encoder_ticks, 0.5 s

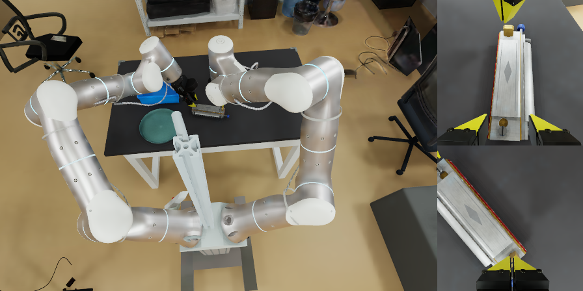R joints 61 -57 -38 108 -10 43 4, 598 -103 89, 2 -1 -100, 56 -83 2, 0. L joints -9 -52 8 85 18 38 85, 637 49 83, -11 -41 -91, -97 25 1, 39. Camera -173 -29 1036, 48 -3 -88, -9 -100 -2
2739,1402,1618,3274,1930,2534,2099,0,1942,1452,2142,3021,2248,2479,3017,39

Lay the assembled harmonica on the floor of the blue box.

2662,1519,1681,3371,1871,2648,1827,0,1942,1452,2142,3021,2248,2479,3017,40
